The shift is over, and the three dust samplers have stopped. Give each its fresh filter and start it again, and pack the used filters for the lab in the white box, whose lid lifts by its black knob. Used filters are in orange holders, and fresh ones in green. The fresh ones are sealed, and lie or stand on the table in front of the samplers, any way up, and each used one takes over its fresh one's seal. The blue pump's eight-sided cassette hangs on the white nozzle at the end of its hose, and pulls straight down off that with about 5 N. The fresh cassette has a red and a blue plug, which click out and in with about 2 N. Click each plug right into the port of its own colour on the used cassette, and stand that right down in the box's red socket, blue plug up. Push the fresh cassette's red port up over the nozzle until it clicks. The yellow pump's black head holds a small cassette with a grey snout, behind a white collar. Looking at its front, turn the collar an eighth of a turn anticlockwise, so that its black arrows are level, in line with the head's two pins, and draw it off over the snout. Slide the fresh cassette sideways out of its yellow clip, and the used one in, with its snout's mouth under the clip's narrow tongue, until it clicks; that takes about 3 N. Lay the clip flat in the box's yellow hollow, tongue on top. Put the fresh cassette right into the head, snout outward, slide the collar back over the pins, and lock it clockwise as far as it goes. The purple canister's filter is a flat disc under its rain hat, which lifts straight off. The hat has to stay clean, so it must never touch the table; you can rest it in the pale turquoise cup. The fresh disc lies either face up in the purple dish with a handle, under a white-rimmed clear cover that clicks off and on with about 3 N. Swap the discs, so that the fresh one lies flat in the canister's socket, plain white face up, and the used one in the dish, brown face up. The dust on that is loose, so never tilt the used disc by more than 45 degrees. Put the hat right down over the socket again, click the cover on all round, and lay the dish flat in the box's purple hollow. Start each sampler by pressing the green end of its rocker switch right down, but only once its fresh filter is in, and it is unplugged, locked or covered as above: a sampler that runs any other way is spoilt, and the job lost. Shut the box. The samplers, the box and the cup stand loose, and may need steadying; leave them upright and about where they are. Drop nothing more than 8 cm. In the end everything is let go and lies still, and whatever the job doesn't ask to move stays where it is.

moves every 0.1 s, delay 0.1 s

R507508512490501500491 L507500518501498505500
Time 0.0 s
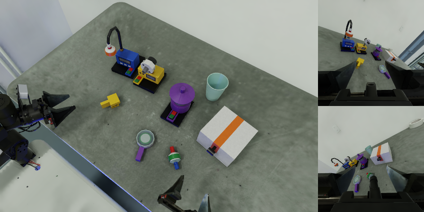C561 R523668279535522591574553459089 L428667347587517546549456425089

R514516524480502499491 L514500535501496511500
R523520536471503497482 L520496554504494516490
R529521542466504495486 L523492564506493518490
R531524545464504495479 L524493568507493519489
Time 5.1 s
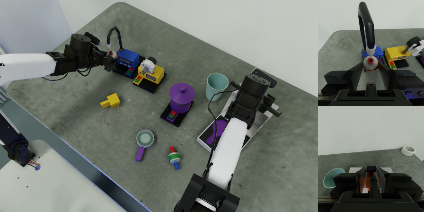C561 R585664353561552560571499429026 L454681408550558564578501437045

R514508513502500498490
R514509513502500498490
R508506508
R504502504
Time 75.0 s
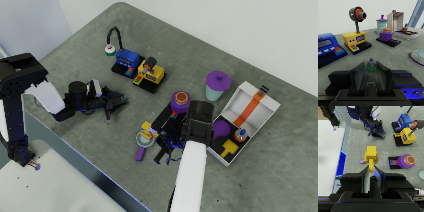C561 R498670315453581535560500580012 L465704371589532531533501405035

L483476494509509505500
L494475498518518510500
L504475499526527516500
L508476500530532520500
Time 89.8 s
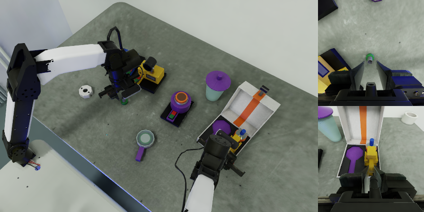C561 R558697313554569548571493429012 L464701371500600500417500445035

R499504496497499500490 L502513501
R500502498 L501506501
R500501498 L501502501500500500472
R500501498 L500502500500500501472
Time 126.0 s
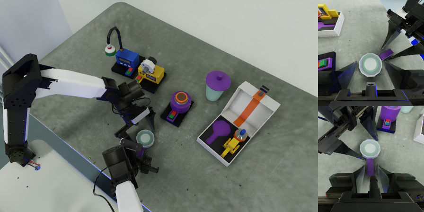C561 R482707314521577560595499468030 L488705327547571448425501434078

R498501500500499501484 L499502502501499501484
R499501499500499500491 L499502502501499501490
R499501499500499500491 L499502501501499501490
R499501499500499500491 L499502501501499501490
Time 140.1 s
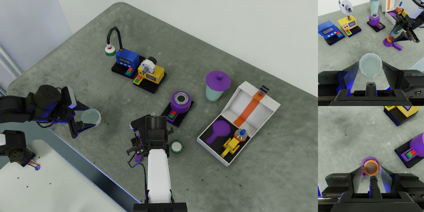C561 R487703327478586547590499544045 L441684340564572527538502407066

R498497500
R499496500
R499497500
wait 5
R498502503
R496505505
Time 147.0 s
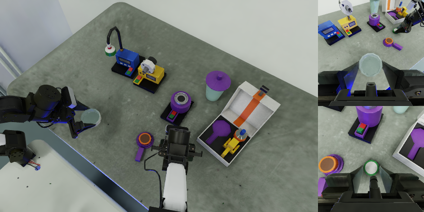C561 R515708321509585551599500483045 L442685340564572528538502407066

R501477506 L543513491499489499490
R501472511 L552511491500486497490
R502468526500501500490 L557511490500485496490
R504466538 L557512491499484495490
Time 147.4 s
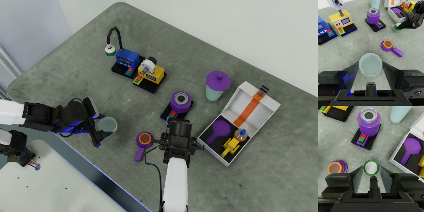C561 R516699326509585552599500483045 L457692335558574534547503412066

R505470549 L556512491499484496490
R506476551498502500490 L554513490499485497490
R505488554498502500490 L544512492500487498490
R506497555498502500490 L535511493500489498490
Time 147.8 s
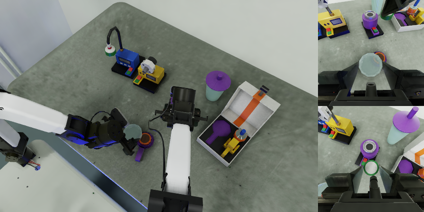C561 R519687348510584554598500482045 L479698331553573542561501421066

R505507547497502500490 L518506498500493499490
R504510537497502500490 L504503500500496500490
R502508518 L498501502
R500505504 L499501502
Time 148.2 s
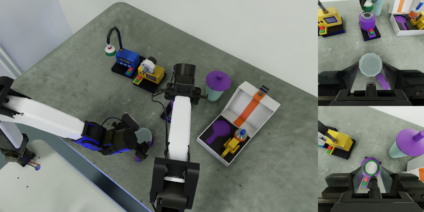C561 R522688366511584552598500480045 L486700329552573545566500425066

R500502499
R500502500
R500503500
R500503500
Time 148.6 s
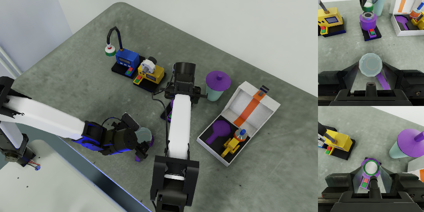C561 R522688366511585552598500480045 L486700329551573546567500426066

R499502499
hold
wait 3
R500504499 L504503499501501500490
R500506499 L508507498
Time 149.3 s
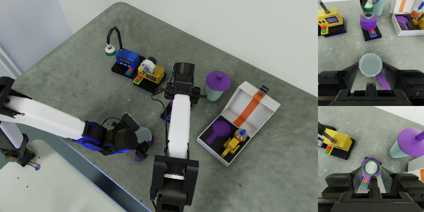C561 R521689366511585551598500479045 L486700329550573547567501426066

R500503500 L507505499
R500498502 L504500499
R500496502 L502498500
R500496502
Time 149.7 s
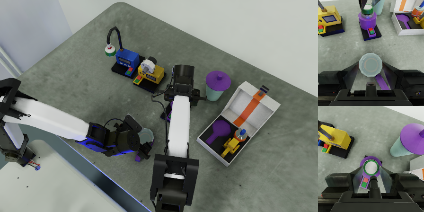C561 R521691365511586550598500479045 L487702329550573547568501426066

R500496502
R500496502
R500497502
R500497501
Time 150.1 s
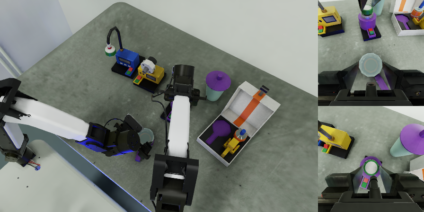C561 R521691366511586550598500479045 L488702329551572547567501426066

R500497501
R500498500
hold
hold
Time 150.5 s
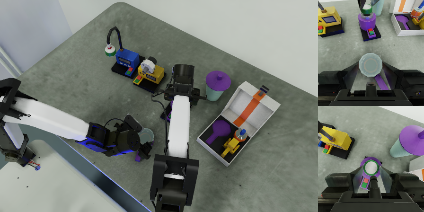C561 R521690366511585551598500479045 L488702329551572547567501426066

hold
hold
R500504500 L500504499500501501490
R500507500 L500508499
R500508500 L500511499
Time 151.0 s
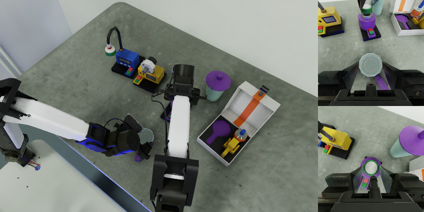C561 R521691366511585551598500479045 L488702329551572547567501426066

R500509500 L499512498
R500506501 L499512498
R500504500 L497515499
R500503500 L497514499
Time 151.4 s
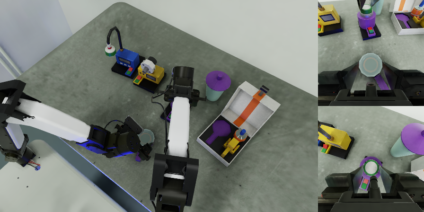C561 R521692366511585552598500479045 L488705329552571548567501426066

R500503500 L497509498
R500503500 L497509497498502503490
R500503500 L497509497498502503490
R500503500 L496509498498501503490
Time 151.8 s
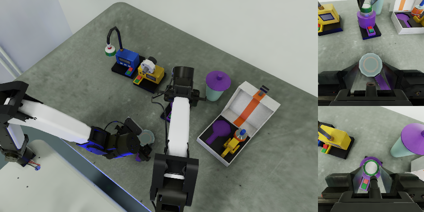C561 R521692366511585552598500479045 L488705329553570548567501426066

R500503500 L496509498498501503490
R500503500 L496508498498501503490
R500502500 L496508498499501503490
R500502500 L497507498
R500502500 L497507498
L497507498
L497506498
L497506498
L497506498
L497506498
L497506498
L497506498
L497506498
R500502500 L498502499
R500504500 L500499499498502502490
R500504500 L499500499498502502519
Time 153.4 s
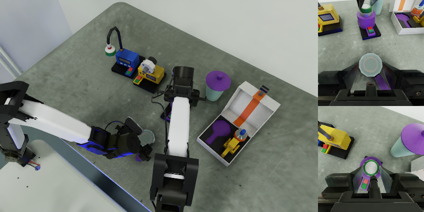C561 R521692366511585552598500479045 L488705329552571548567501425066

R500503500 L499500499498501501519
R500503500 L500498500500500500512
R500503500 L504492502502499497500
R500503500 L505492503502499497500
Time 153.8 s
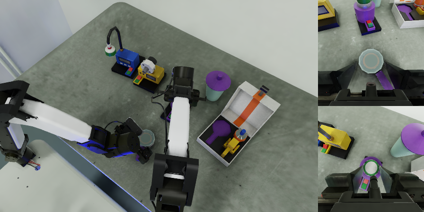C561 R521692366511585552598500479045 L487708328550575544565501424083

R500503500 L505491503502499497500
R500503500 L504492502502499497500
R500503500 L499484498
R500503500 L494477494
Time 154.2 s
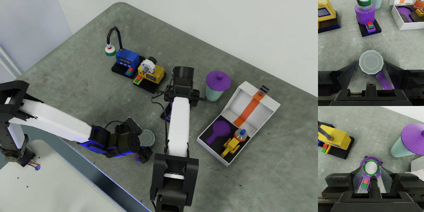C561 R521692366511585552598500479045 L487706329551573545565501424083

R500503500 L490476492
R500503500 L489479492
R500503500 L493488495
R500503500 L497495498
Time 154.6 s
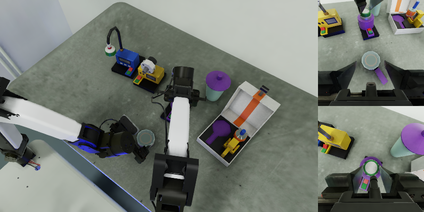C561 R521692366511585552598500479045 L484698326552572545565501424083

R500503500
R500503500
R500503500
R500503500
R500503500
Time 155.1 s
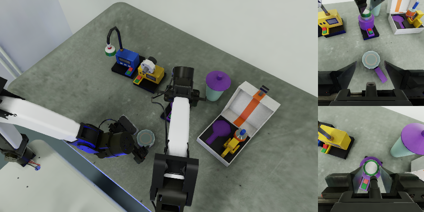C561 R521692366511585552598500479045 L484698326551573546565502424083

R500503500
R500503500
R500503500
R500503500
R500503500
R500503500
R500501500 L487495508502503496500
R500500500 L474490516505507491500
R500500500500500500516 L464483525509511486500
R500500500500500500516 L460479528511514483500
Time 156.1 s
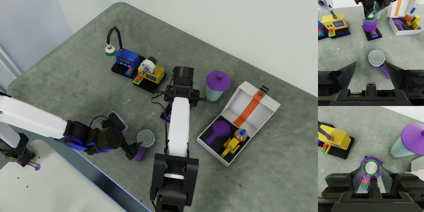C561 R521693366511585551598499479049 L473695332561565546561499421083

R499485493500500500511 L459475529513516482500
R498469486 L459474528513517482500
R489470475 L466477522512516484500
R481479467501501500500 L473482516510514487500
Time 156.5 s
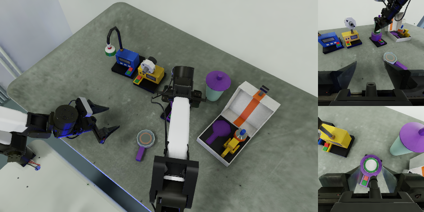C561 R520688361512585551598499479059 L456686345580542543548499412083

R470497458501502500495 L487490505506510493500
R465505453501503500495 L498495497503506497500
R463507452502504501492 L501499495501504499500
R464506453503504501495 L501500497
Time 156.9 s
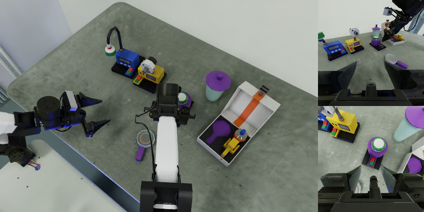C561 R506692342512587548597499477054 L453683346585535539542500409083

R465507452503504500493 L501500497
R465507452503504500495 L500499498
R464507452502505501493
R465508453502505501495
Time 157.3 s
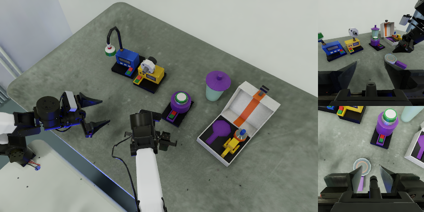C561 R493697324514587547597499475047 L453683346586535538541500409083

R471506460502505501495
R478504467502505500500
R490499483503504500500
R498495495502502500500
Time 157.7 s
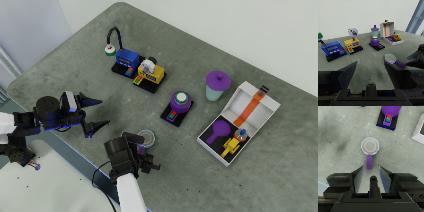C561 R481701309515587547596499471042 L453683346586535538540500408083

R503493501
R502494501
R502494501
R502493501
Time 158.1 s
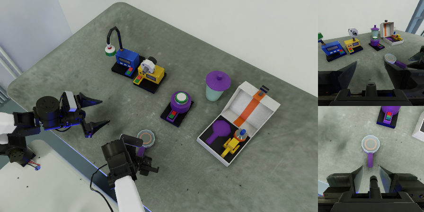C561 R481701308516587547596499471042 L453683346586535538540500408083

R502495500
R501497500
hold
hold
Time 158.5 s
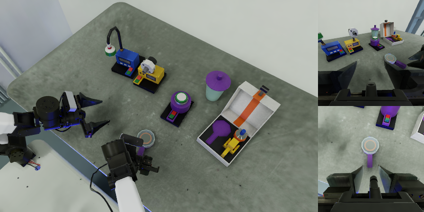C561 R481700309516586548595499470042 L453683346586535538540500408083

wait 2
R500509507500501500500
R500517514499502501500
R501520515
R500518513
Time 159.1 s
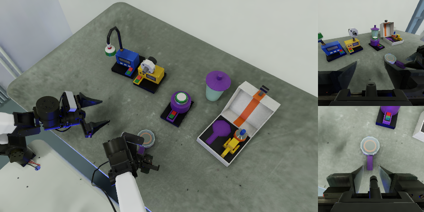C561 R482704311517587547595498468042 L453683346586535538540500408083

R498511508
R498505504
R498502501500499501467
R498502500500499500467
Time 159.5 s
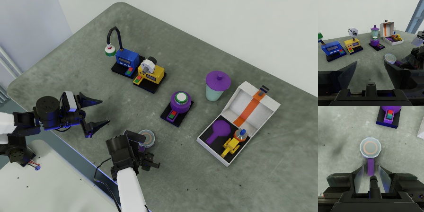C561 R482707314517586547594499467035 L453683346586535538540500408083

R498503499500499500481
R498503499500499500492
R499502499499499500492
R499502499499500500492
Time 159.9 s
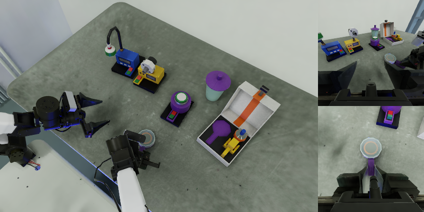C561 R482707314517586548595500467018 L453683346586535538540500408083

R500490499
R501478499
R521475503500504500490
R540476510502508500490
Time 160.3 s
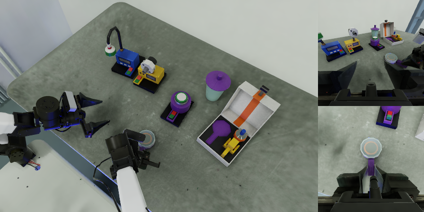C561 R483704314517587546595499467018 L453683346586535538540500408083

R558481513502512499490
R564482515502512499490
R567483516502513499490
R568485517502513499490
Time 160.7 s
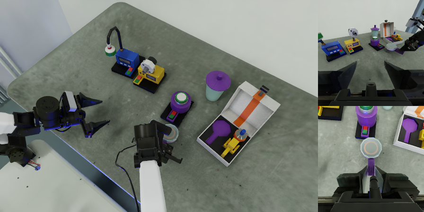C561 R505698318524587543588500452018 L453683346586535538540500408083

R567492516501512499490
R567495515501512499490
R562497514502511499490
R557498514502511499490
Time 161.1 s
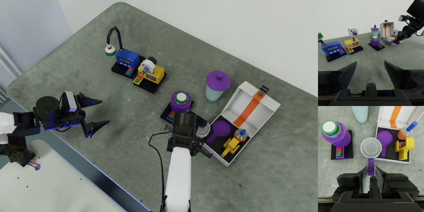C561 R531696323531587538578499437018 L453683346586535538540500408083

R544498513502508499490
R535497511502506499490
R519496507502503499490
R507496504
